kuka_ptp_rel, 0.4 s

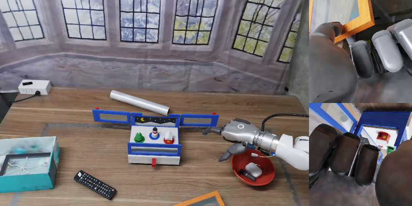R joints -7 -77 -73 -90 -30 36 -16, 545 -216 151, 23 34 -91, -80 -46 -37, 91, tips -64 -109 235, -61 -221 235, -17 -140 136, 2 -141 135, 18 -144 125. L joints 97 17 32 -125 -53 17 39, 273 -72 19, 55 -84 2, 1 -1 -100, 8, tips -54 155 223, -55 173 223, -28 144 137, -6 148 132, 11 151 128. Camera -40 31 918, 72 -2 -69, 0 -100 3

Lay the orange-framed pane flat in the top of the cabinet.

R: GRIP(94.0)
L: PTP_REL {A1 -0.53, A2 10.32, A3 -12.71, A4 -8.58, A5 -15.98, A6 9.56, A7 -7.67}
L: GRIP(0.0)
